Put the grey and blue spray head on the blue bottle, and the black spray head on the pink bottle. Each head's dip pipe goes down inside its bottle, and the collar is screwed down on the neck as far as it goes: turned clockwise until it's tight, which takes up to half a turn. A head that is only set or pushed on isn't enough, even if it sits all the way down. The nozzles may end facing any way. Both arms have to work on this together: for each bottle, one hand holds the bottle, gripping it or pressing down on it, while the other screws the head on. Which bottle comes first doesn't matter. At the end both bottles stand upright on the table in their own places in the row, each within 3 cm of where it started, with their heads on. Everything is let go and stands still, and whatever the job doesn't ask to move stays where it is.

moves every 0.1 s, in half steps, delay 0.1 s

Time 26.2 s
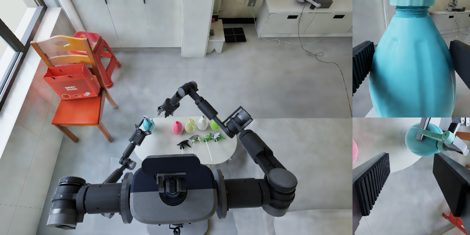C563 R471810409460591506409460512044e566742352 L446843414546508588589499454070e387794273

L665518429504552500490e477490563
L675536394502564504490e473486577
L637546382498562506490e475484573
L574540415498540506490e484486549
L523518467500516504490e493494522
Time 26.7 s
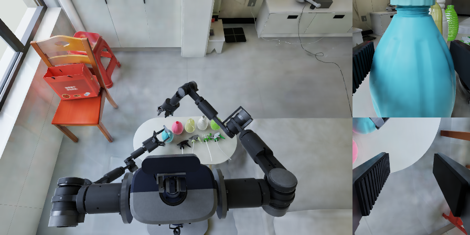C563 R471810409460591506409460512044e566742352 L483851390582508557557500418071e383792286

L502504496
hold
hold
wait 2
R502510496500498496500e494500498
R507530482501492488500e478504491
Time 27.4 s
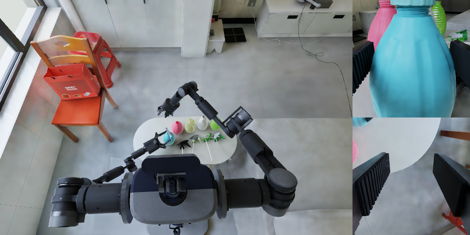C563 R472811410461592507409461512044e564742351 L484851390583508555555500417071e382791288

R514554463501486478500e459510480
R516566445499480470500e443512471
R517568433497476466500e433508467
R517560429497476466500e435506465
R517548431497476470500e443506465
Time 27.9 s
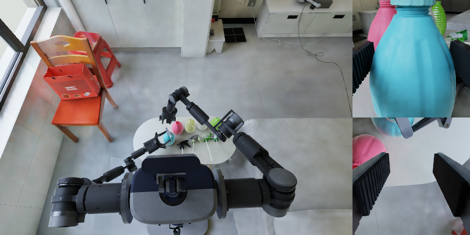C563 R479826398489599503401490493044e554743346 L484851390583508555555500417071e382791288

R513532442497480476500e453504470
R508516464497488486500e469502481
R499504484e488500491
R496502494
hold
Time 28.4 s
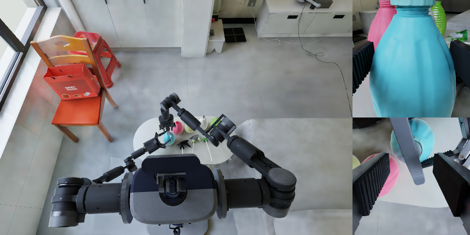C563 R481831390501600501401501483044e546744341 L484851390583508555555500417071e382791288

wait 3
R500502496e502504498
R500506490e506512496
R501508488500502500500e508512496
R500504494e506508498
hold
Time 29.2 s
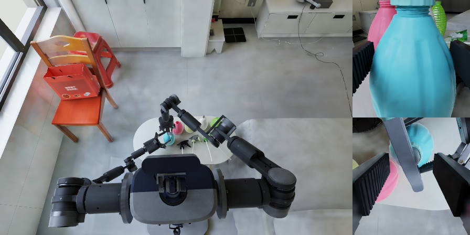C563 R481832388501600501401501484044e546745340 L484851390583508555555500417070e382791288

hold
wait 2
R500500500500500500460
R500500500500500500460
R500500500500500500467
R500500500500500500484
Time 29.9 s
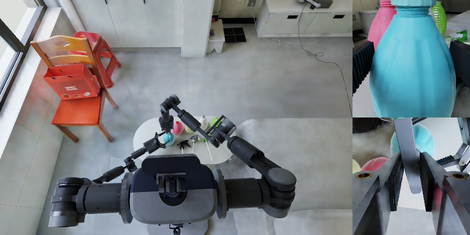C563 R481832388501600501401501484016e546746340 L484851390583508555555500417070e382791288

R500500500500500502484
R500500500500500502484
hold
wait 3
R500500500500508500490
R500502500500518500490
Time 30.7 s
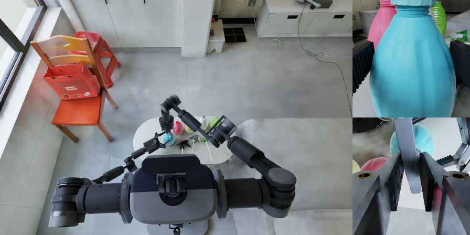C563 R481832388500600501401500486016e547746340 L484851390583508555555500417070e382791288

R500504500500532500490
R500502498500542500490
R498502498500552500490
R498504500500562500490e500496502
R498502496498562502490e502496504
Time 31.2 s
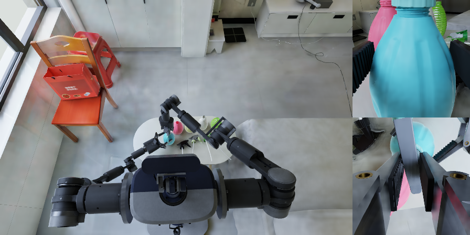C563 R481832388500600501405500532016e546747339 L484851390583509555556500417070e382791288

R504502502500560500490
R500502500500562500490
R498502496500562500490
R498502498500562500490
R500504498498562502490
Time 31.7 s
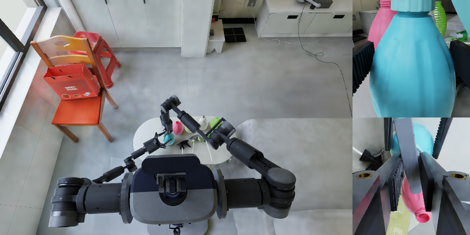C563 R481833388501600501442500581016e545747338 L484851390583508555555500417070e382791288

R498502498500560502490
R500504498500560500490e502498502
R500504498498562500490e502496504
R502502502500562500490
R500502500500562500490
